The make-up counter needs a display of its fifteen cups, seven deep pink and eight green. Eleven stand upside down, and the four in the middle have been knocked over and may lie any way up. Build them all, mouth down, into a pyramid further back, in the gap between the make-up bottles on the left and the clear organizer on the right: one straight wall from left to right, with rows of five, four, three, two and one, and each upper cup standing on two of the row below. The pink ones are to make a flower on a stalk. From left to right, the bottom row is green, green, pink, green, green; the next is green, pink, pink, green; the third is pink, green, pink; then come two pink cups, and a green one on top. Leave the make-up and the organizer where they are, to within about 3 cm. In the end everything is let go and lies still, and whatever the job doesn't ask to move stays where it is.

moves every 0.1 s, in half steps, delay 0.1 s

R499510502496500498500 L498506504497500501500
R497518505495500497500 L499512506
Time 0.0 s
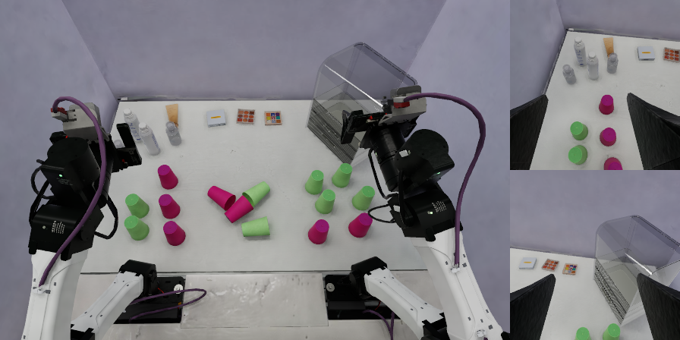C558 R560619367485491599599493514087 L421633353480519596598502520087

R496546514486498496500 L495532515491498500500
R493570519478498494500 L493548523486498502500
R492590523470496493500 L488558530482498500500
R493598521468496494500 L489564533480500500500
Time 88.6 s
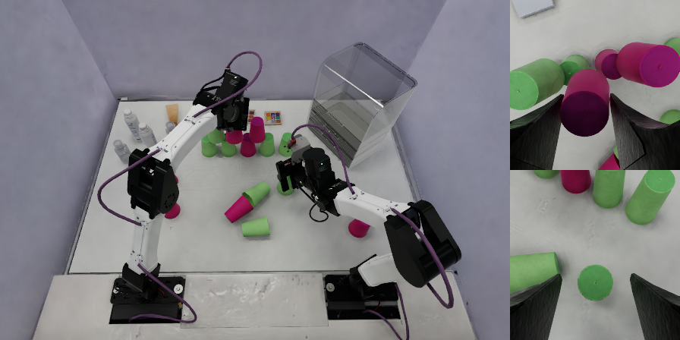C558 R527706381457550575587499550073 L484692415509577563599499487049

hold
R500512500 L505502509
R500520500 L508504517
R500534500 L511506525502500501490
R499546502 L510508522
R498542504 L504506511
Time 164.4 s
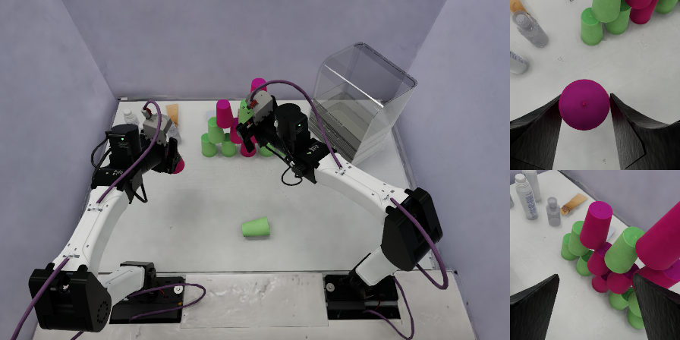C558 R494664391435526571568479570078 L442678379534551579592500461049

R473592443478472461500 L527424532
R476592438478472461500 L529424531497500501490
R481580442480474467500 L529430529
R483582437479472464500 L531428532
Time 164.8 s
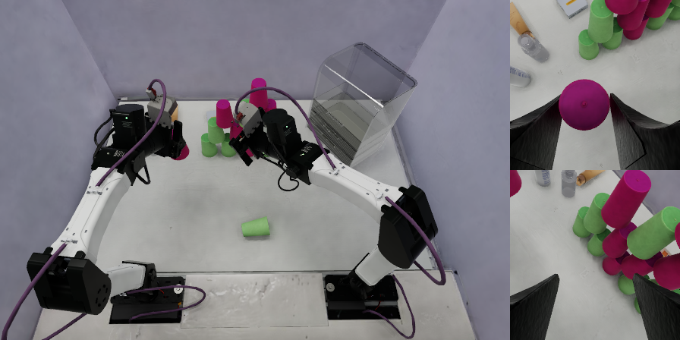C558 R491672385433539563559476577078 L446669384535551579592500460049

R486584431478470463500 L535430529
R489576438480472467500 L532438526
R490580431478470466494 L537436530498498499490
R494584427478468463494 L537436530
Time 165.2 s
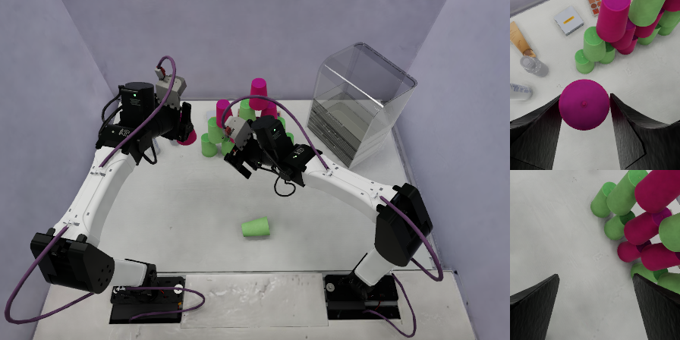C558 R489681378434553553547474584078 L453660390535551578591500459049

R496574434479472468495 L534442527498498499490
R499576427478470466500 L542442528
R504576420477468465500 L546448528498500499490
R504566429478470468500 L541452526
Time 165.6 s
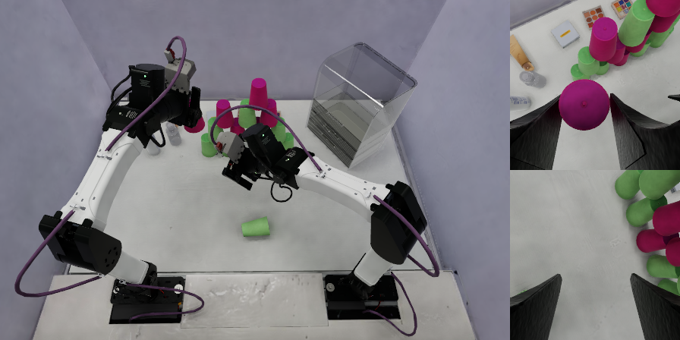C558 R488689370437565542535475590073 L459652396536551578591500458049

R508568422476468467500 L549458532
R512570417475468464500 L552464531500498500490
R513564424477470469500 L546466528
R517566415474468466500 L553474533
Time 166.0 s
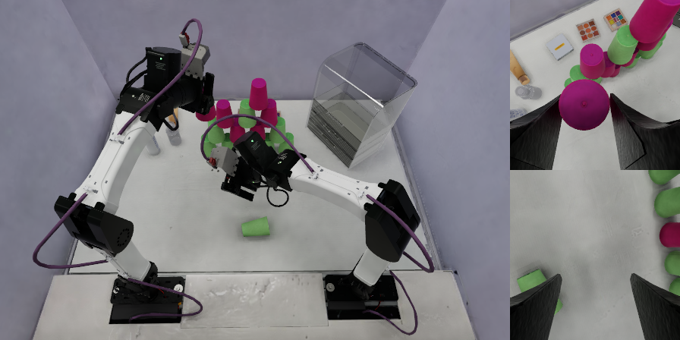C558 R488696362443576531521477595073 L469647402538551577590499457049

R524568412473464463500 L553484538500498500490
R523558422477470469500 L540484532
R526558420475468468500 L537494530
R529554423476472471500 L525502523
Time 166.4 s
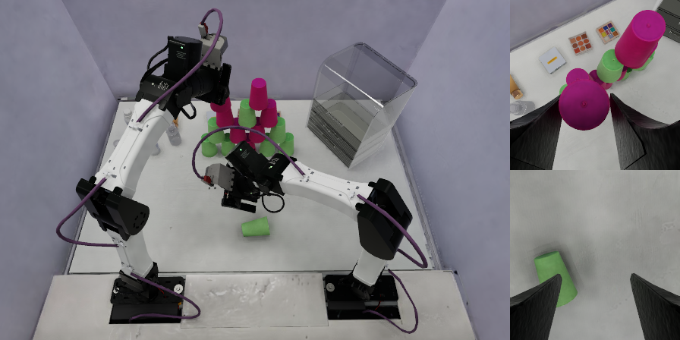C558 R489702353451585518506482598073 L478646408539551577589499455049

R530554426474472470500 L522494524
R525546437478478476500 L516488518
R524540443479480479500 L511490514
R524536449482482483500 L507488512
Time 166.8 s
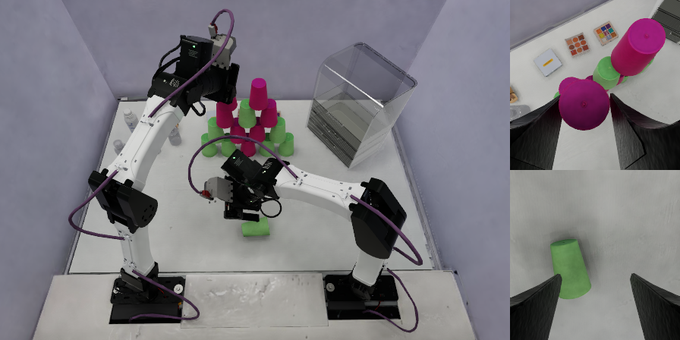C558 R491707347458590509496488599073 L482649411538552576590499456049

R523534451482482483500 L506488511
R521536450482484483500 L507486512505498498490
R523538451482484483500 L509486513506500496490
R520532456483488485500 L506480511506500496490
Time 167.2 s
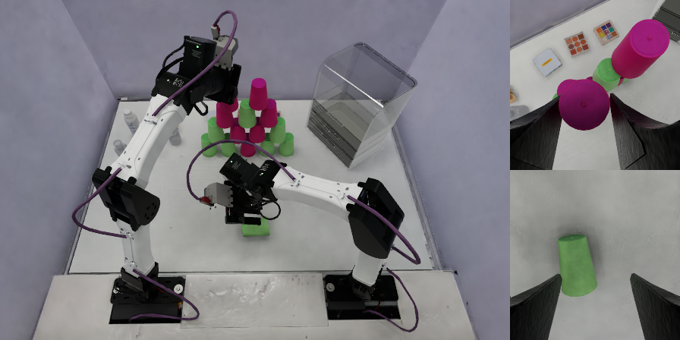C558 R492709344462592505491490599073 L482651413537553576590499456049

R520532461484488488500 L506478511509500495490
R520534461484490488500 L507476514509498495490
R523540460483490485500 L507476514509498495490
R523540460483490485500 L505478513508498497490
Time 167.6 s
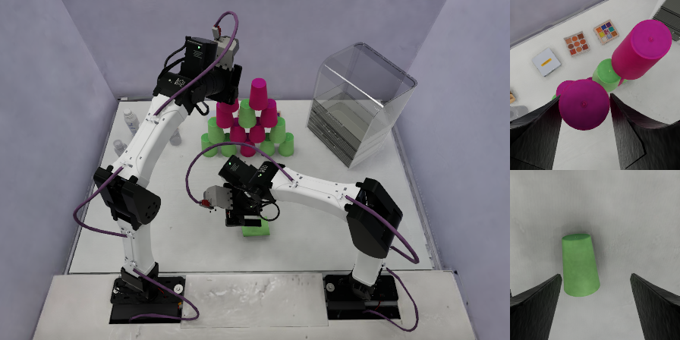C558 R492710343463593504489491599073 L483652413537554576590499456049

R522538462482490487500 L506478511508500497490
R524532463484492488500 L506472511509500495490
R523530464484492488500 L505468509511500496490
R525530465485492489500 L505466509511500496490
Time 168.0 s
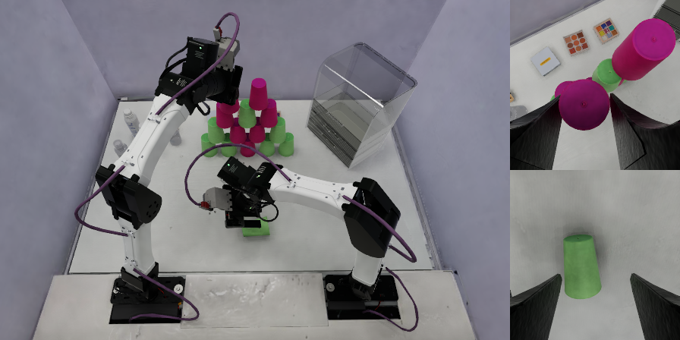C558 R492711342464593503487492599073 L483653414537555575590499456049

R523530464485492489500 L503468508511500496490
R524528467485494489500 L503470508511500496490
R519522474489496490500 L502480505508500497490
R511512485494498495500 L501488503
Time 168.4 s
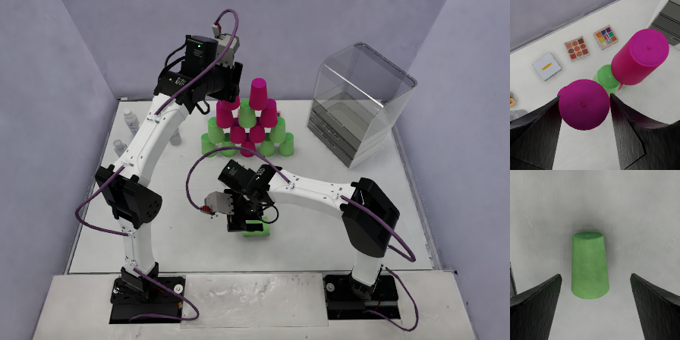C558 R494714339467594498485497599073 L483651415538551577590499456049

R504504495 L500492500
L499496497
L499496497
R498498504 L499496497
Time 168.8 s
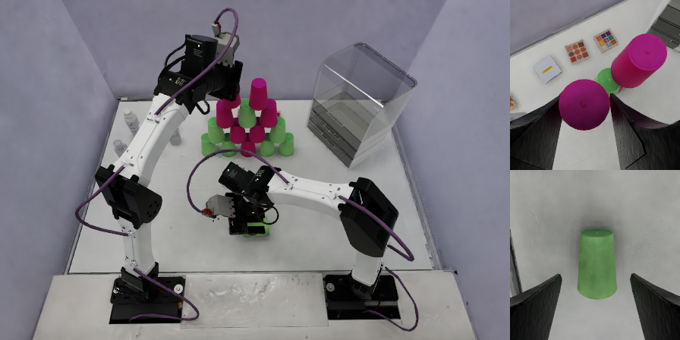C558 R495715338469595495484500599073 L484650415538550578590499456049

R498498504 L499498497
R498498504 L497498496
L497498496
L497498496
L497498496
L497498496
hold
R499508502 L502500505
R498520504 L507500514
R498536504 L510504522
R496548505 L513512528
R493540506 L511534525492500503490
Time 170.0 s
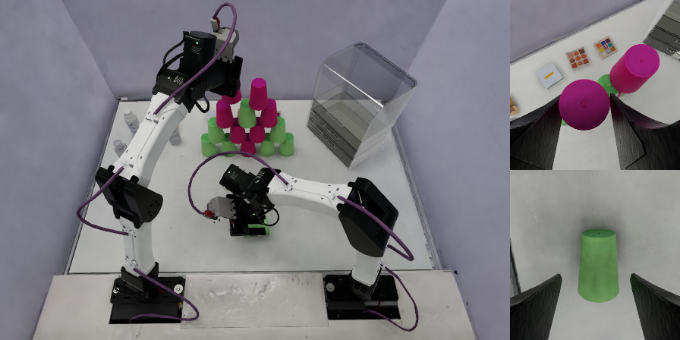C558 R496718337469595495484500599073 L484645416539546580590499456049

R492540507 L510552522489500504490
R489534508 L506556516489500504490
R489532508 L506550511491500505490
R489532508 L506552511492500503490
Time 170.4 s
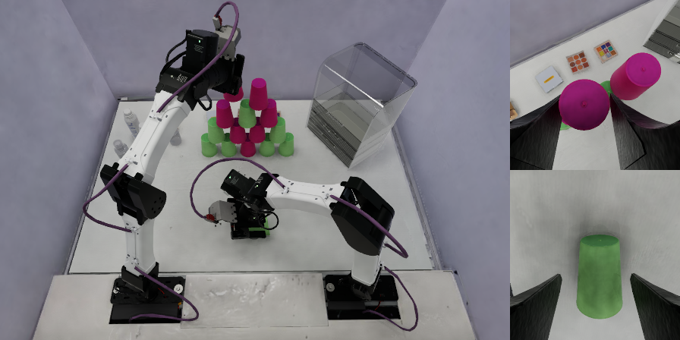C558 R496723337470595495484500599073 L485647418539546580590499456049

R489528508 L504544511494500504490
R490524507 L504540511
R493520506 L503530508
R495520506 L503528508
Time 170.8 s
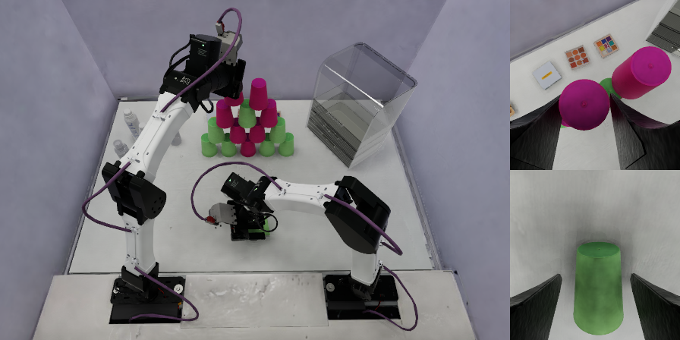C558 R496727337469595495484500599073 L486652419538549578590499456049

R493520506 L502526505
R495518506 L501520503
R496514505 L500512500
R496510505
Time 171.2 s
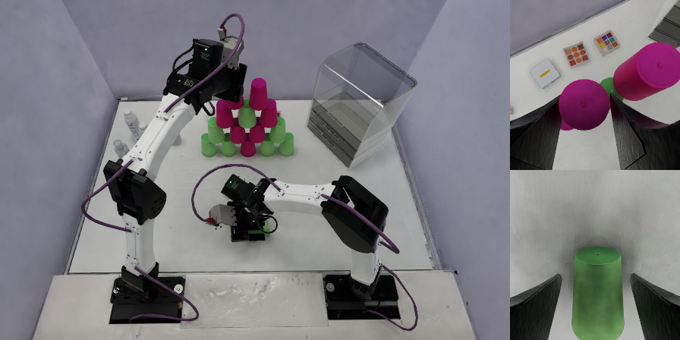C558 R496730338469595495484500599073 L486656420538551577590499456049

R496506505 L499494497
R496506503 L499494497
R498506504 L499494497
R499506502 L499494497
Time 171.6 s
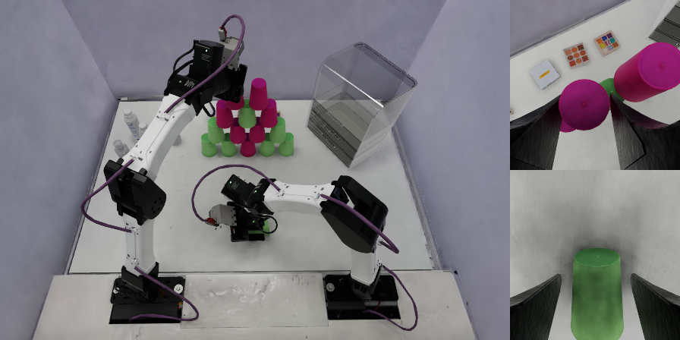C558 R495730338468595495484499599073 L486657420538550578590499456049

R499506502 L499496497
R499504502 L499496497
hold
hold
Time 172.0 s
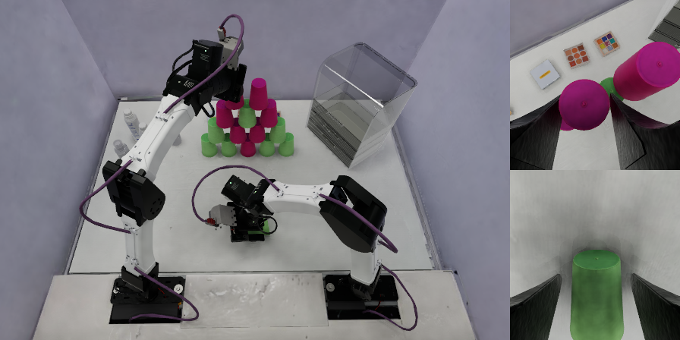C558 R495731338468595495484499599073 L486656420538550578590499456049

hold
hold
R502500501500500500460 L500502500498500499518
R500500500500500500460 L500502500498500499518
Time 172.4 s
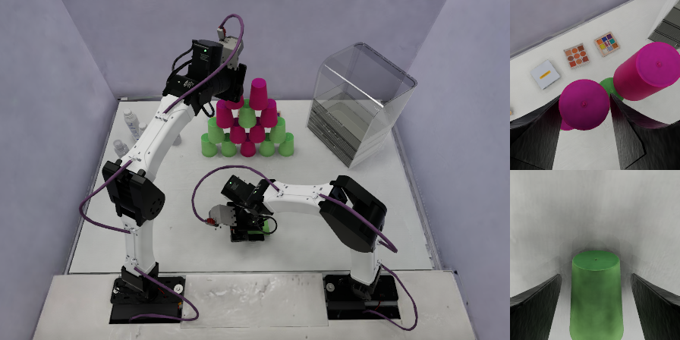C558 R495731338468595495484499599068 L486656420538549578590499456049

R502500501500500500460 L500502500498500499518
R502500501500500500460
R500500500500500500460
R500500500500500500460
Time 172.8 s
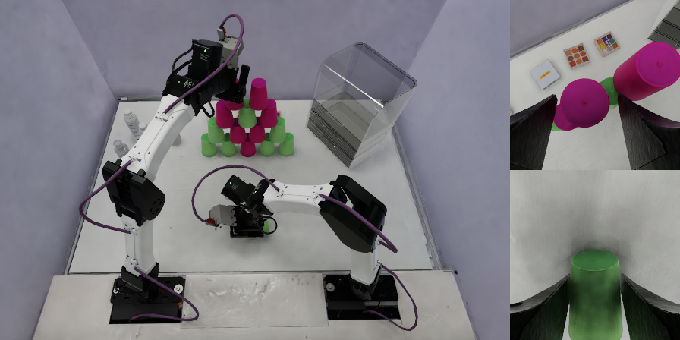C558 R495731338468595495484499599049 L486656420538549578590499456066

hold
R499490502 L498500499
R500482500 L496496494
R493464510503504504490 L493486486
R486448520505506509490 L489476477
R471424537509514519490 L480460462
R454400556515518529490 L475440449
R442374572520526542490 L462422436504498497500
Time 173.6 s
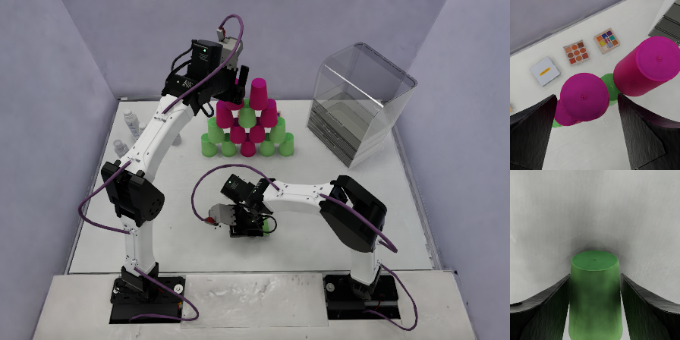C558 R494729339467594496485499599049 L485655418538551577590499457066

R434356580525528551490 L449414430505496498500
R442378563522522543490 L456438447
R446382559520520542490 L448460451503494499500
R447384557518520542490 L438486458497490501500
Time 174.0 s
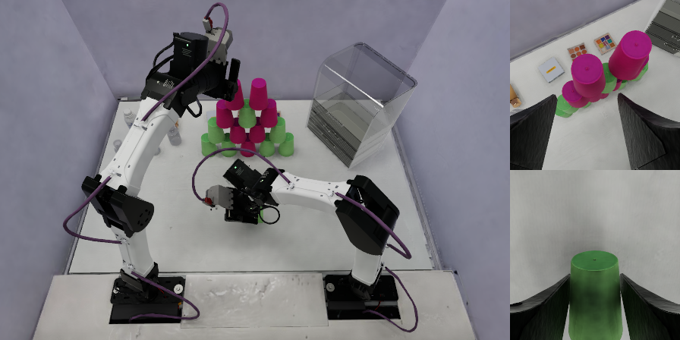C558 R489718347454588507496490599049 L481640409539545580590499456066

R453386558519520540490 L431506463495488502500
R451368563521520545490 L426502461497488501500
R448354564523520550490 L426498455501488498500
R457372550520516542490 L446500468501490498500
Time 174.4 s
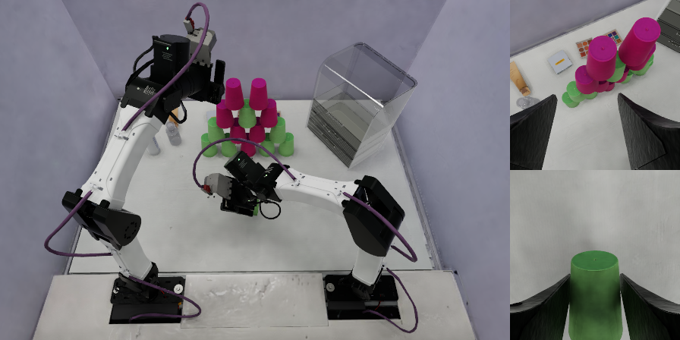C558 R485709353444581515506486599049 L470638401535545582592499462066

R460378548519514540490 L455496474504492497500
R463372547518514542490 L456496477506492496500
R463358551520516547490 L443510467505488498500
R464348554521516550490 L437510464505488498500
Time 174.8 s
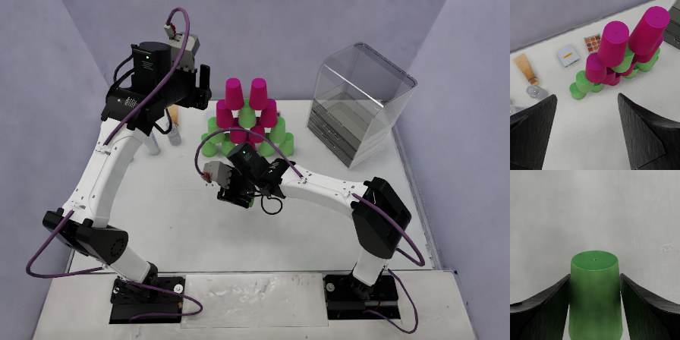C558 R482702357438575521513483598049 L463636395532543584594499465066

R467362542520512542490 L458498476508492497500
R468356540521510545490 L460496477511492496500
R471352539520512547490 L456510475508490497500
R474348541522512548490 L450526470505488498500
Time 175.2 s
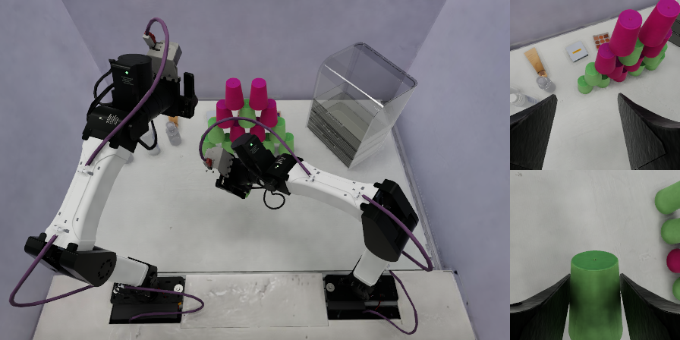C558 R480693362430566529521480596049 L456635388529539588595499469066

R477360536520510542490 L463516480503492499500
R478348534521508545490 L462512478508492497500
R479340535522510548490 L459518474508490497500
R485356528520508542490 L465530481503492499500
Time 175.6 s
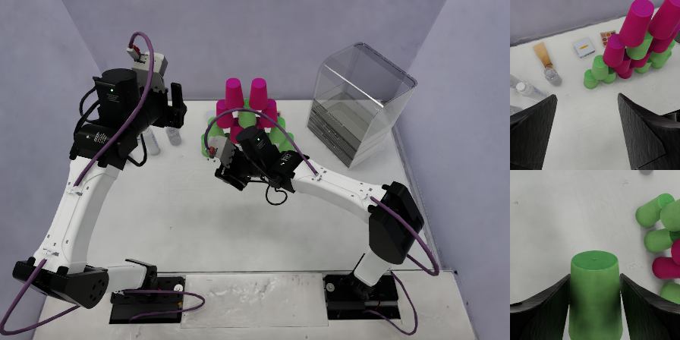C558 R479684366425557535527479594049 L449636382525536590597500474066

R485348528521508545490 L466524478504492497500
R487338527522506548490 L469520481507492499500
R489356524520506542490 L476532489503494499500
R493340523521506545490 L473536483503492499500
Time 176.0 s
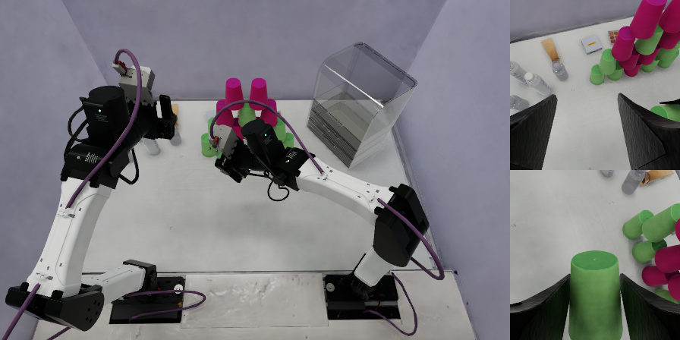C558 R478676369421547540534479592049 L444638376521533592598500478066

R494334522523506546490 L470530484505492498500
R493350515521504541490 L476530491503494499500
R499338517523504546490 L476530491503492499500
R504330515524504549490 L480528491503494499500
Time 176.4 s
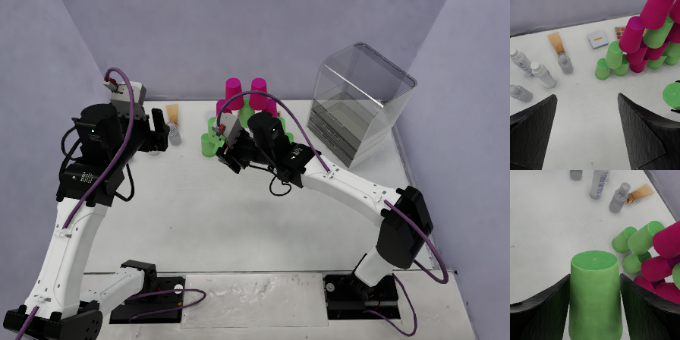C558 R477667372418537544539479590049 L439641371517530594598500482066

R503346512522504543490 L486534498
R506338511524504544490 L480534495500494500500
R509328509526504548490 L483530499
R509344504523502541490 L485532504
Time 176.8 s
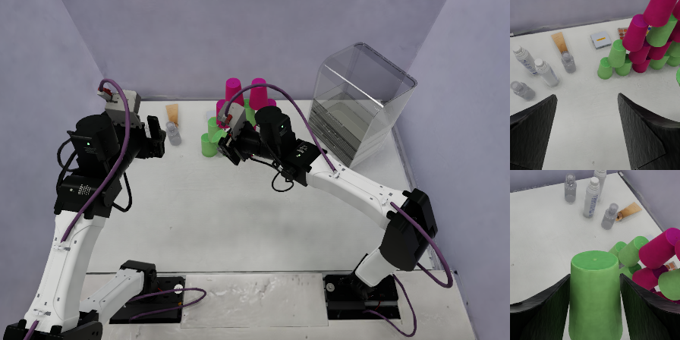C558 R478658374416527548544480588049 L437643368515528595599500484066

R516332508525504545490 L488530503500496500500
R513350501522502539490 L496524509
R515344500525502540490 L496528505
R522332499525502545490 L493526506
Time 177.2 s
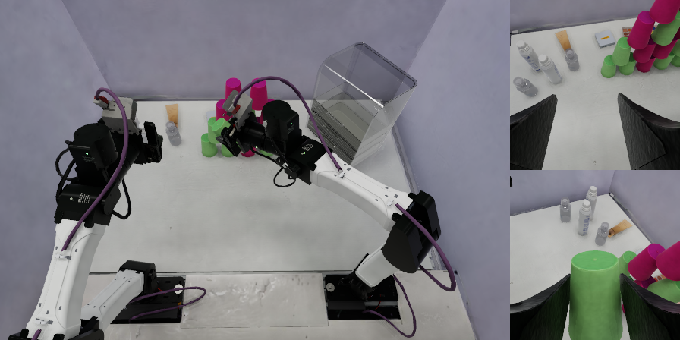C558 R478649377415516551548481586049 L435645366513526596599500486066

R521346497525502540490 L494524508
R528330497527502546490 L496524509498500499500
R524348491524502538490 L501522512
R526344492525502540490 L501524512
